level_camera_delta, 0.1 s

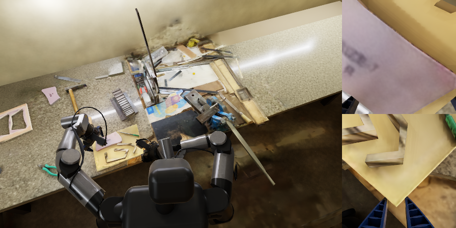R -178 1212 452, -55 79 26, 43 1 90, 21. L -472 1208 518, 14 99 -3, -44 3 -90, 101. Camera 1255, -1 86 52, 100 1 0

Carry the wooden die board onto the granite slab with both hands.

R470484495502498505496 L507500498499502495499
